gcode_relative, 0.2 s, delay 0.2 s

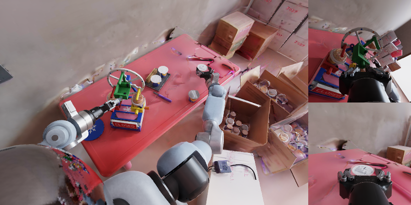R 467 -897 42, 83 -51 -23, -51 -86 3, 80. L 422 -228 253, 31 -86 -41, -49 -51 71, 16. Camera -22 -100 883, 44 -33 -83, -59 -81 0

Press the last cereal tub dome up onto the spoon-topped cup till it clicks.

T1 G91 G1 X-5.5 Y9.1 Z15.4 A-5.1 B5.2 C-2.0 S39.2
T2 G91 G1 X0.0 Y0.0 Z0.0 A0.0 B0.0 C0.0 S0.0
